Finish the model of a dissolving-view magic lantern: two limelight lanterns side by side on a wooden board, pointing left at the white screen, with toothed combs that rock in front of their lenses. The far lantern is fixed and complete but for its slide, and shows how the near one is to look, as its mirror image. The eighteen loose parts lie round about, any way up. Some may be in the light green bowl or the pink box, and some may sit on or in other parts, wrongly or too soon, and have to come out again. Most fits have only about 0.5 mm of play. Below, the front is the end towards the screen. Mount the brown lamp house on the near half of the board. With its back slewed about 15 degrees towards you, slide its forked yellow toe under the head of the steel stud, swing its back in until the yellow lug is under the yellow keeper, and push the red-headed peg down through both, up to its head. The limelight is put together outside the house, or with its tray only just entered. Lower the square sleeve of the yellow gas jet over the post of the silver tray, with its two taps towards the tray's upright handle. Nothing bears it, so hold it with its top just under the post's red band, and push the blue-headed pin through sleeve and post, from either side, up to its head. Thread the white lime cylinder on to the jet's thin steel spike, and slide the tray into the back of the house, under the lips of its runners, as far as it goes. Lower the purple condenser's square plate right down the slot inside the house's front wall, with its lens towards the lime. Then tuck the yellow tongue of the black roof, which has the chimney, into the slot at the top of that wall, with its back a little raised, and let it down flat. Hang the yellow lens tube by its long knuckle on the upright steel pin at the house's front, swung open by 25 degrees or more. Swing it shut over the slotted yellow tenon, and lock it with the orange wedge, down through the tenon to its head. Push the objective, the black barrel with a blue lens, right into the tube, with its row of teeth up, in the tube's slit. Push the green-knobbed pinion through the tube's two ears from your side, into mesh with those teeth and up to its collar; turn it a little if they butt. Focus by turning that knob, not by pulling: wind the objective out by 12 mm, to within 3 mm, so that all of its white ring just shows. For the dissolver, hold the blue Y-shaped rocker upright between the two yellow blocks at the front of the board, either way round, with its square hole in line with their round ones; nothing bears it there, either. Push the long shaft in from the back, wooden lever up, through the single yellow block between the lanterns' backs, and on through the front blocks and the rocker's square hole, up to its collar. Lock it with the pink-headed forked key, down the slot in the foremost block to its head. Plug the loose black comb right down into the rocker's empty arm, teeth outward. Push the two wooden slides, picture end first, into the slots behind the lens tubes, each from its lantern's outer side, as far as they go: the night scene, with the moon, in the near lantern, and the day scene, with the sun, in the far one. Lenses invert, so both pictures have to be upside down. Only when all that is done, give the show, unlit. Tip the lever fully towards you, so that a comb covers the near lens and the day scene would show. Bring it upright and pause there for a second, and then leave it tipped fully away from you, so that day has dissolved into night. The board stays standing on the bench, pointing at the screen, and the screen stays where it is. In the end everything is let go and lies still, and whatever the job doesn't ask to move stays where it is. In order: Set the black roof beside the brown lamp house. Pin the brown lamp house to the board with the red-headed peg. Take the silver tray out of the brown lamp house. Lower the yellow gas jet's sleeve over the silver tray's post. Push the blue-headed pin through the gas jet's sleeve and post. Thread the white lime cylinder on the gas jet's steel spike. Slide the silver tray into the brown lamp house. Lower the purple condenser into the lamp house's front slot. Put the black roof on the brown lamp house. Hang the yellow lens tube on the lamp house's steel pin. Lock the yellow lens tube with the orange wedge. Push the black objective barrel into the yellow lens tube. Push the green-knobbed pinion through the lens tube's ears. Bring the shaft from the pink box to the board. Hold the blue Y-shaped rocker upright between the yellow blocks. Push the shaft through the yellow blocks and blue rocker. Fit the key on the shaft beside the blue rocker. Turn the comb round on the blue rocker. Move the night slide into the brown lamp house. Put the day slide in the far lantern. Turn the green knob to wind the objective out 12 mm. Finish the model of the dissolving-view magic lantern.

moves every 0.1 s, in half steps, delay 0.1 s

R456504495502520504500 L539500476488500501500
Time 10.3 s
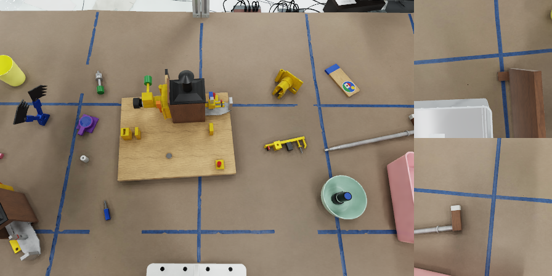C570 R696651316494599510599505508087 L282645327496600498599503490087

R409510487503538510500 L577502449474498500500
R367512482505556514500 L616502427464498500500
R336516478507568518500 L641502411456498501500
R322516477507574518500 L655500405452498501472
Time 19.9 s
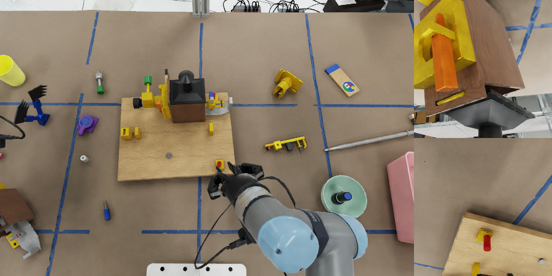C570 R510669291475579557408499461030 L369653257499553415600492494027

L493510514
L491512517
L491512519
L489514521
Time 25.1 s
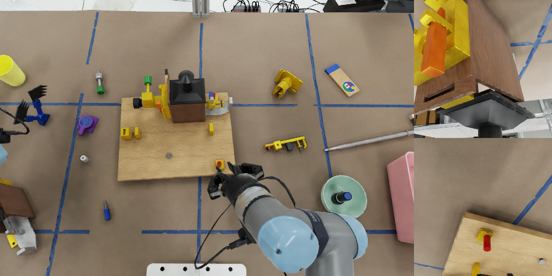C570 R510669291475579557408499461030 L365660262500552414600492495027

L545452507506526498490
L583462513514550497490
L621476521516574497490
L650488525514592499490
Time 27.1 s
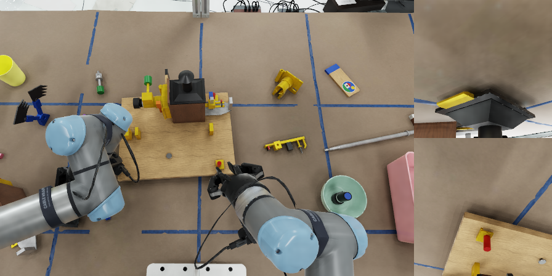C570 R510669291475579557408499461030 L400691268443553438571493429027

hold
hold
hold
L500502502500500502514
L500500502500500502514
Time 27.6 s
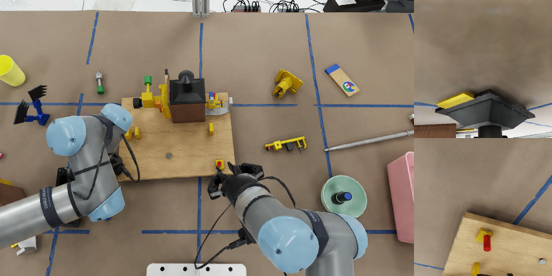C570 R510669291475579557408499461030 L400692268443553438570493429027

L500500502500500500514
L502500502500500500514
L502500500500500500510
hold
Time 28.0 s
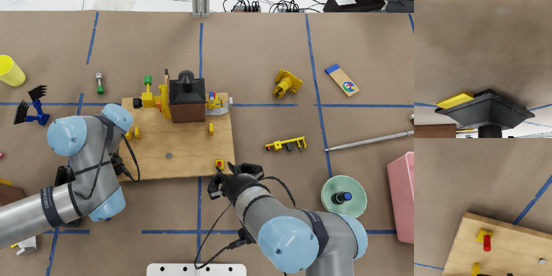C570 R510669291475579557408499461030 L400692268443553437571493430041

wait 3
R499524510 L513486515
R497550520 L528472530
R496574528500500498500 L537458544502500500500
R494586536 L541446554504498500500
R492584537 L517414541520488501500
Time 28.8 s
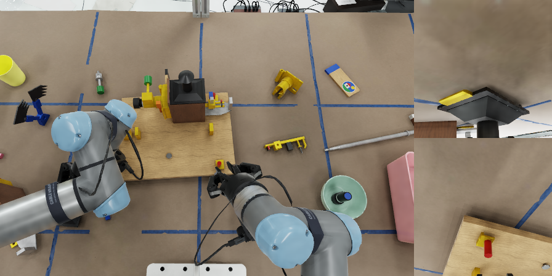C570 R510673292475579557408499461030 L402690270443553438571493429041

R492578537500500496500 L490386527534476502500
R490564535 L465364512548468503500
R490554533 L444352499558460504500
R491538525 L425364490568450504540
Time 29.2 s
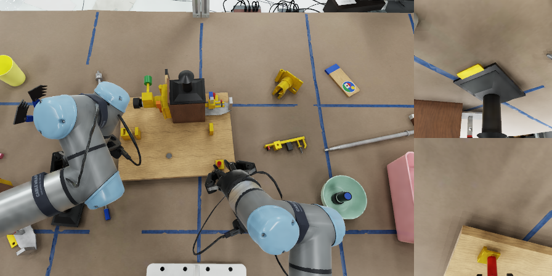C570 R509684297477579557408501461030 L403677274447560440576502435041

R493526518 L413378485576442503540
R497518514 L401414482582430501540
R497512510 L395444478584420499540
R498508508 L390468477584412493532
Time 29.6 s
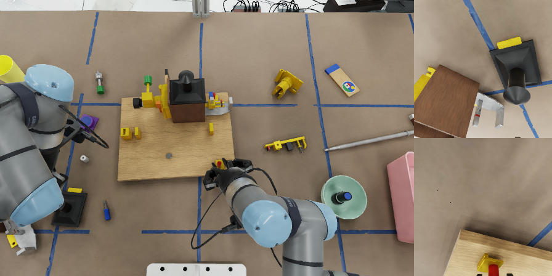C570 R508688299477579556408501461030 L393663273458576451588521457063

R498504506 L390482477581406489517
R498502504500500500470 L390488477575400483507
R500500504500500500470 L390488477571396478507
R500500502500500502470 L396488478560400472500
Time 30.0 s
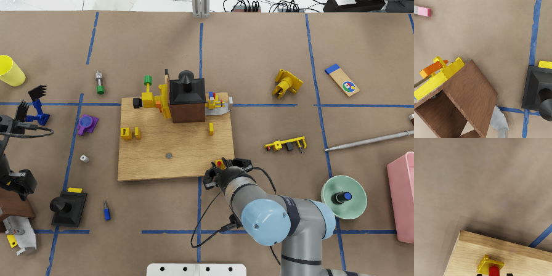C570 R508689300477579556408501461030 L379662271477592468597525501087

L402488478552406471500
R500500502500500500481 L419488481542420473500
R500500500500500500487 L431490482535434476500
R500500500500500500487 L451492487523454485500
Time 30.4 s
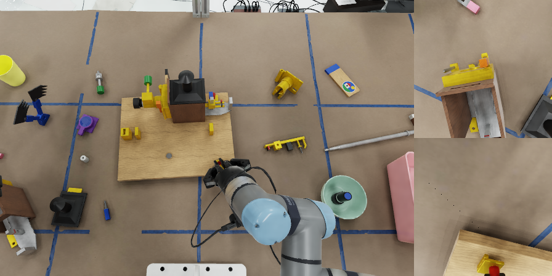C570 R508689300477579556408501461013 L369661269495599484591511539087

R500500500500500500487 L467494492513470489500
L482496495508484494500
L490498497504492498500
L494498498
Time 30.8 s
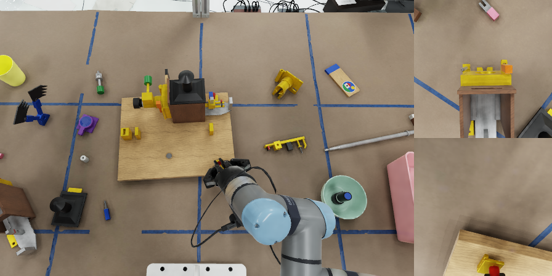C570 R508689300477579556408501461013 L364660267504600494583500556087

L496500500
hold
hold
hold
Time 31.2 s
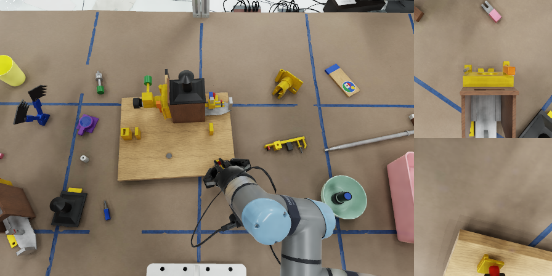C570 R508689300477579556408501461013 L363660267504600494582500558087

hold
R500498500
R500494500
R500490500
R502484500
R500478500
R500474500
R502474500
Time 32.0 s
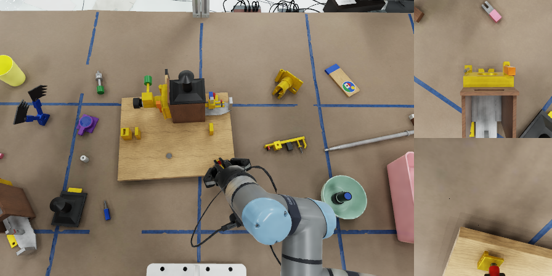C570 R508687300477579556408501461013 L363660267504600494582500557087

R502472500
R502478500
R502484500
R500490500
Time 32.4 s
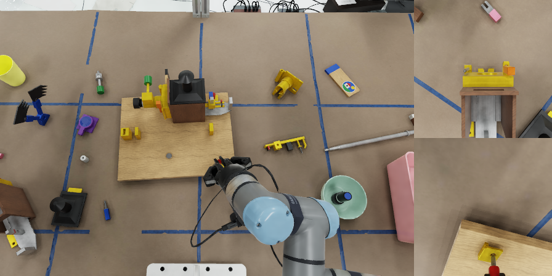C570 R508685300477579556408501461013 L363660267504600494582500557087

R500494500
hold
hold
hold
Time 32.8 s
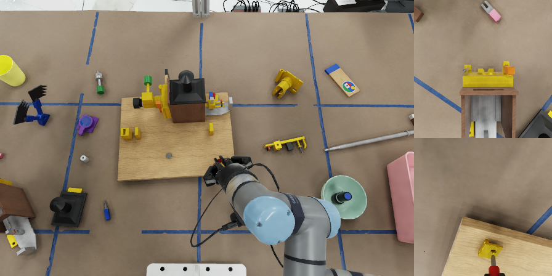C570 R508683300477579556408501461013 L363660267504600494582500557087

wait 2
R502482494500500504490 L496528504
R501460488502502506490 L493558510
R504426462505504524490 L491574511
R506400434511508541490 L493578510
R509380411513510555490 L496572506
